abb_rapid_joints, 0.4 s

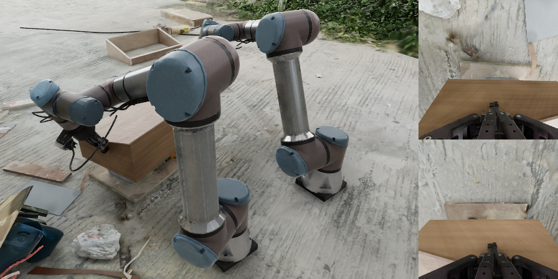R joints 82 -65 80 -91 -65 -120, 627 -80 211, -15 47 -87, -95 -32 -1, 0. L joints 112 -86 110 -113 -119 93, 445 420 205, 15 -46 -87, 94 33 -1, 0. Camera -504 709 845, 66 -52 -54, -61 -79 1
T_ROB_R: MoveAbsJ [81.7,-65.3,80.0,-91.1,-64.5,-119.6], vmax, fine, tool0;
T_ROB_R: g_MoveTo 0.2;
T_ROB_L: MoveAbsJ [111.6,-85.7,110.4,-113.0,-118.5,93.1], vmax, fine, tool0;
T_ROB_L: g_MoveTo 0.0;

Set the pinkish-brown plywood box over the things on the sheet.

T_ROB_R: MoveAbsJ [82.0,-63.9,83.5,-95.6,-64.0,-119.6], vmax, fine, tool0;
T_ROB_L: MoveAbsJ [111.7,-83.3,113.4,-118.3,-119.1,93.3], vmax, fine, tool0;
T_ROB_L: g_MoveTo 0.5;
